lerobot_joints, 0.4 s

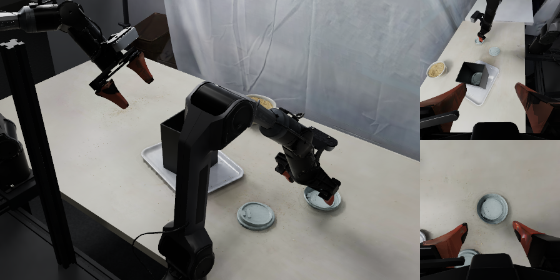R joints -8 102 -55 4 22 -3, 390 -346 69, 44 -5 -90, -13 -99 -1, 99. L joints -29 73 -63 -38 57 65, 224 51 267, 22 -66 -72, -97 -21 -10, 99. Camera -454 -725 834, 63 52 -57, 63 -78 -1
{"right_j1.pos": -7.9, "right_j2.pos": 101.7, "right_j3.pos": -54.5, "right_j4.pos": 4.1, "right_j5.pos": 22.3, "right_j6.pos": -3.3, "right_grip.pos": 99, "left_j1.pos": -29.3, "left_j2.pos": 73.2, "left_j3.pos": -63.1, "left_j4.pos": -37.6, "left_j5.pos": 56.9, "left_j6.pos": 65.1, "left_grip.pos": 99}

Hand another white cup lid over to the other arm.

{"right_j1.pos": -8.3, "right_j2.pos": 102.9, "right_j3.pos": -55.0, "right_j4.pos": 4.1, "right_j5.pos": 21.5, "right_j6.pos": -4.1, "right_grip.pos": 100, "left_j1.pos": -29.3, "left_j2.pos": 73.2, "left_j3.pos": -63.1, "left_j4.pos": -37.6, "left_j5.pos": 56.9, "left_j6.pos": 65.1, "left_grip.pos": 100}
